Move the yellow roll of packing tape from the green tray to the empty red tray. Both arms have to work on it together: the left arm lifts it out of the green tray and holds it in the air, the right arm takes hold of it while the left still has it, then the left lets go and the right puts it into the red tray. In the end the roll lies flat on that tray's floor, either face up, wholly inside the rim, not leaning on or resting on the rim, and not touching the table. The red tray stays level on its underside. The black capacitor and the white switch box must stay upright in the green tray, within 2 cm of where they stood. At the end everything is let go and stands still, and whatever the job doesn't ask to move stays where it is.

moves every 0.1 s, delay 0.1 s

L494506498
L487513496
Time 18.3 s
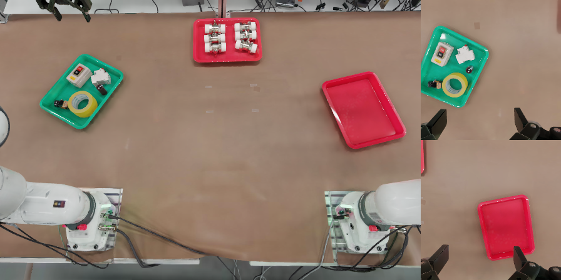C571 R631649399502600495600498501083e635596284 L388659405499599489600501495084e376598294

L474526493501504500492
L463535489501508499492
L452546483502514499485
L445552477503518499492
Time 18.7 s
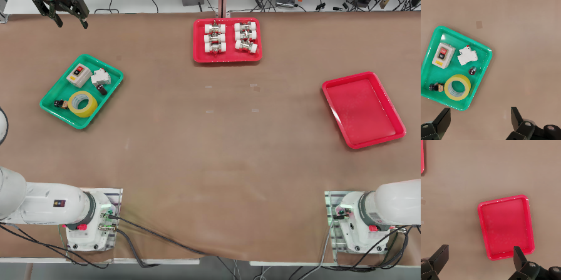C571 R631649399502600495600498501083e635596284 L381668405499599489600500491076e375597293

L444556474504521499485
L444558471505522499492
L448560471505523499485
L450561472504523500491
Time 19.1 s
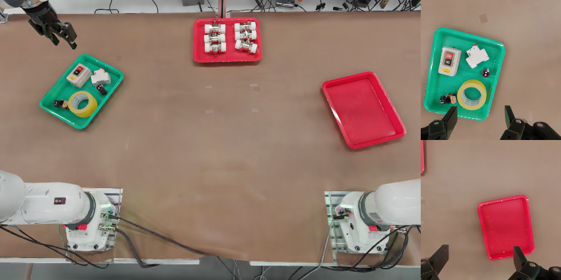C571 R631649399502600495600498501083e635596284 L364686402499600492596498471061e372596290

L454563475504523500485
L457564477504523500492
L461566481504523500492
L464570484504523499500
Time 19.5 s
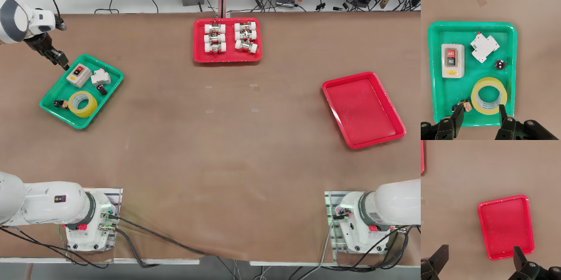C571 R631649399502600495600498501083e635596284 L349707396499600496586498449045e370596289

L471569489503520499500
L478567493502517499500
L487556497502511498500
L493547501501507498500
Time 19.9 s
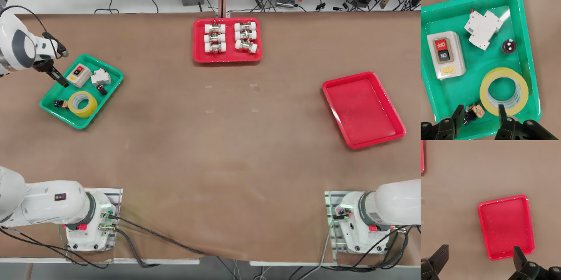C571 R631649399502600495600498501083e635596284 L340728392499600498574500433044e367598295

L497533502501503499500
L499522503
L501510503
L502503502
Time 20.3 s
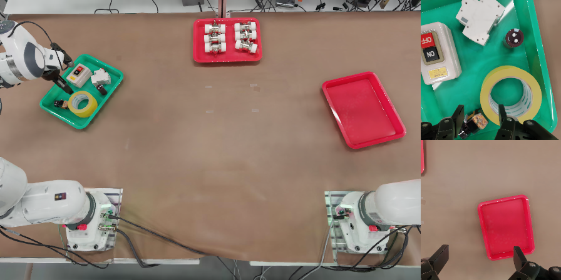C571 R631649399502600495600498501083e635596284 L338739391499600498571500430044e366601302

L502498502
L502497502
L502497502
L502497502
L502497502
L502498502
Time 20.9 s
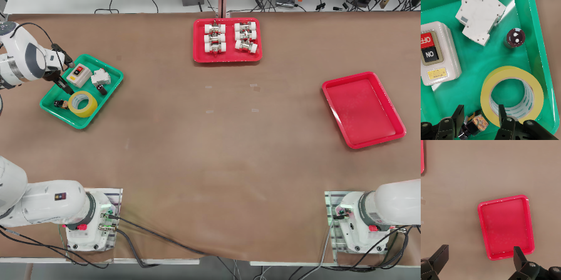C571 R631649399502600495600498501083e635596284 L338740392499600499571500430044e366602302

L501498501
L501498500
L501498500
L501498500
L501498500
L501498500
L501498500
L501498499
L501498499
L500498499
L500498499
L500498499
L500498499
L500498499
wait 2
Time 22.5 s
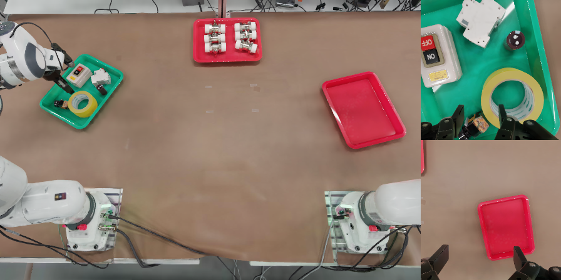C571 R631649399502600495600498501083e635596284 L338739392500600499571500430044e366602302

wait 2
L501501498
L501501498
L501503498
L501504498
L501509497
L501514497
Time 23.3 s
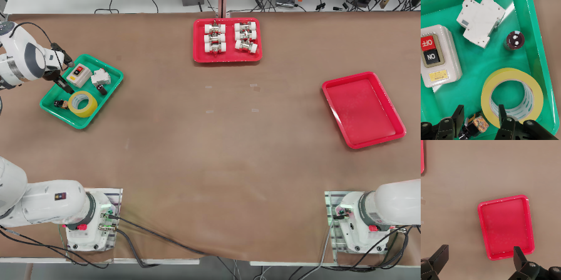C571 R631649399502600495600498501083e635596284 L338739392500600500571500430044e366601302

L500521497
L500527498
L499533500
L498536501
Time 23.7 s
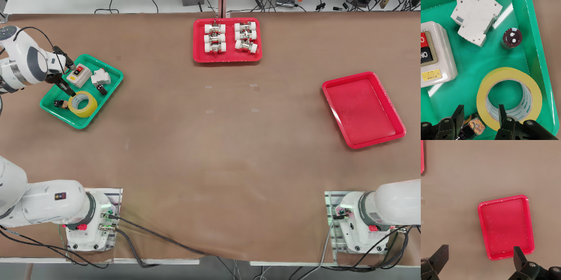C571 R631649399502600495600498501083e635596284 L339743390500600500571500430044e366602303

L498531503
L497529504
L498525505
L498523505
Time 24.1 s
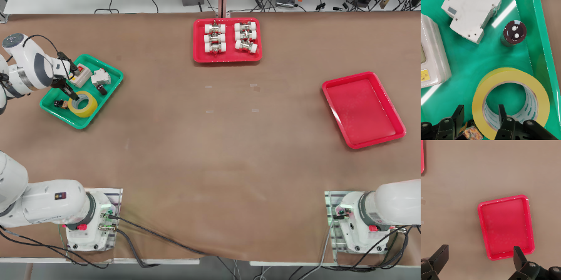C571 R631649399502600495600498501083e635596284 L339750390500600500571500430044e365604307

L498519505
L497518505
L497517505
L497518506
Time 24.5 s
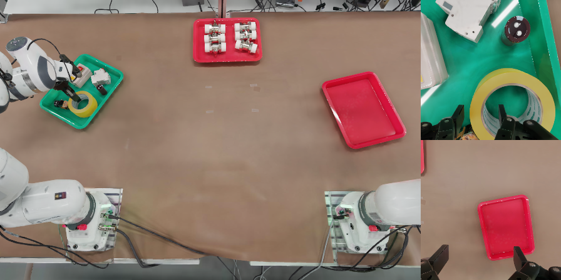C571 R631649399502600495600498501083e635596284 L339753389500600500571500430044e365606309

L497517506
L498517506
L498517506
L498514506
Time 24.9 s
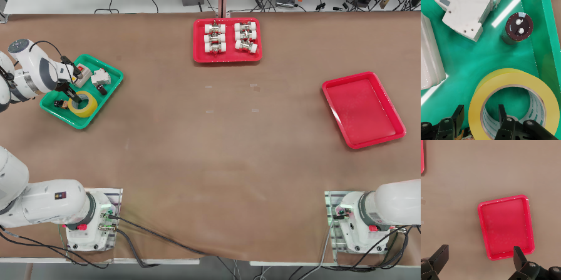C571 R631649399502600495600498501083e635596284 L339755389500600500571500430044e365606311

L497512506
L497510507500500500492
L497510507500500500492
L497509507500501500492
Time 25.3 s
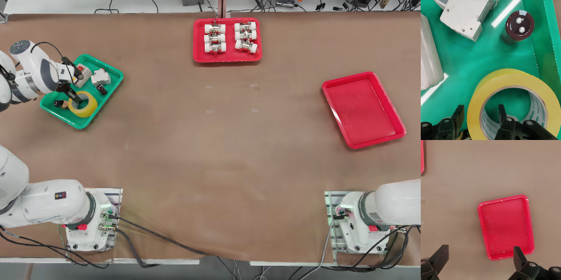C571 R631649399502600495600498501083e635596284 L339756389500600500571500430041e364607311

L497509507
L497509507
L497509507
L498509507
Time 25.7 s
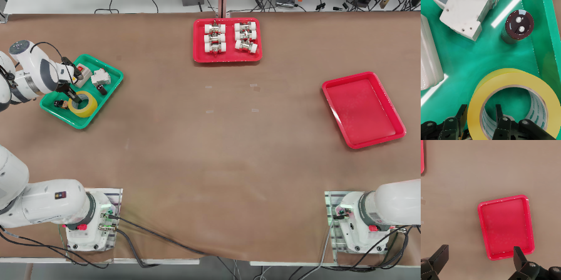C571 R631649399502600495600498501083e635596284 L339756389500600500571500429037e364607312

L498509506
L498508505
L499505504
L499503503500500500464
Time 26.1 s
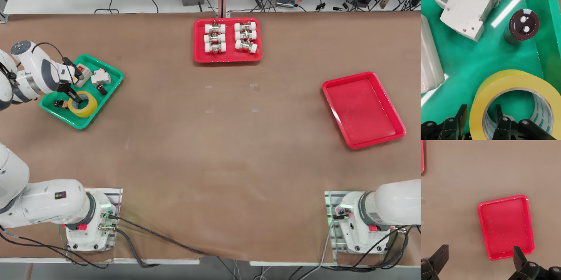C571 R631649399502600495600498501083e635596284 L339758390500600500571500429037e364608313

L499502503500500500464
L499502503500500500464
L499502502500500500478
L500503501500500500481
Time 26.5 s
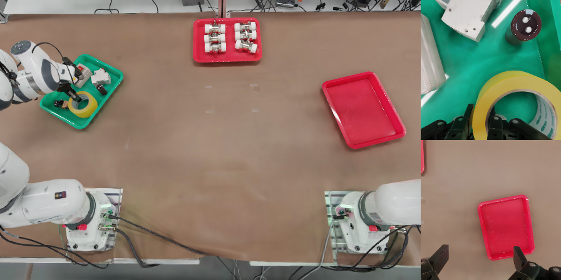C571 R631649399502600495600498501083e635596284 L339758390500600500571500429019e364608313

L500503501500500500481
L500502501500500500481
L500503501
L500503501
L500503501
L500503501
L500503501
L500502501
L500502501
L500502501
L500502501
L500502501
L500502501
L500502501
R494502498 L500498501
R488505497 L500494501
R475510493500500503495 L500484501
R464514490500501506495 L500473501
R454517488501502513491 L500454501
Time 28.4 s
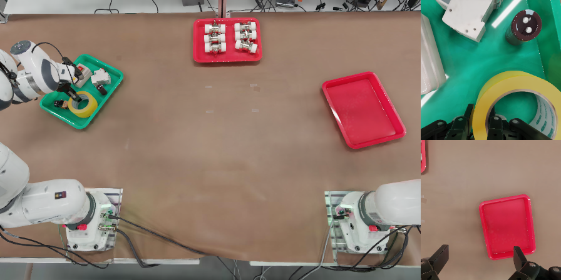C571 R628650398502600495600499503081e635596284 L339758391500600500571500429019e364608313

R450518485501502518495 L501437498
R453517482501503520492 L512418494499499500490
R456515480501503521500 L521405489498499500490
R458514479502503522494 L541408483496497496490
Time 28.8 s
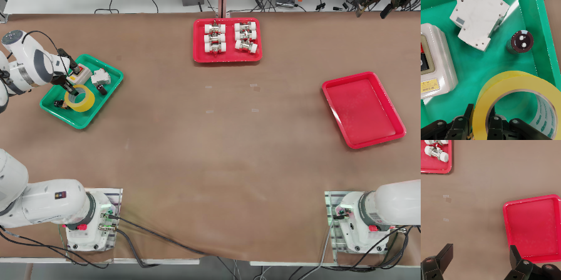C571 R613656397485599494599515502072e634595282 L340746394502600501570499429019e365604307

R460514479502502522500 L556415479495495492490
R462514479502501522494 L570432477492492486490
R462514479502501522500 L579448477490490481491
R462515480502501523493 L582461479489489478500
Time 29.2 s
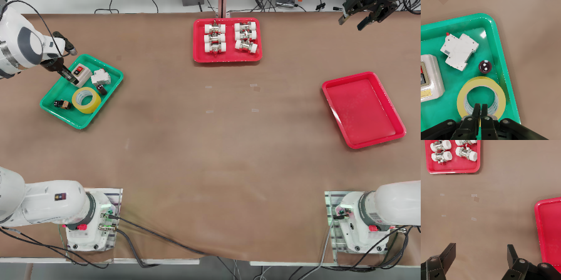C571 R600661393463593494593537499066e634594277 L357723391513599497572488432000e369597293

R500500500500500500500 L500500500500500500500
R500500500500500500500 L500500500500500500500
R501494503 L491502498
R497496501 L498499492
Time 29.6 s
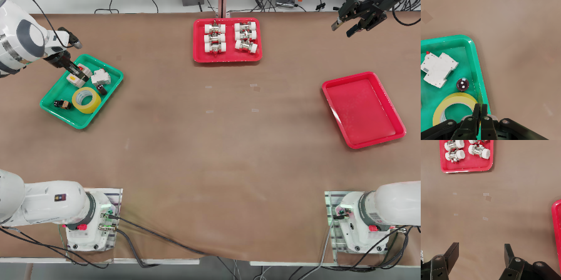C571 R596664392456590495590544499061e634594276 L367720391523597495573480434000e370597291

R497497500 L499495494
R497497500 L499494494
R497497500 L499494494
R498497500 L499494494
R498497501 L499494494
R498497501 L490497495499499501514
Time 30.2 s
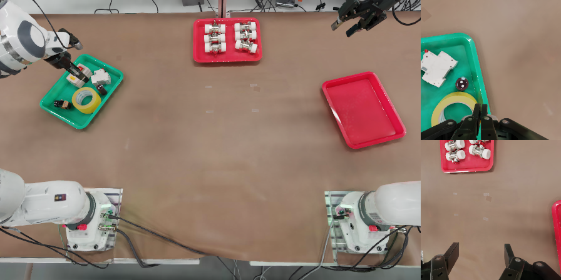C571 R596663392456590495590544500061e634594276 L367721391523597495573479435000e370597291

R498497501 L482501495499497503509
R498497500 L464510497499493508527
R499498500 L450518498500489513516
R499498500 L440528499500486517534
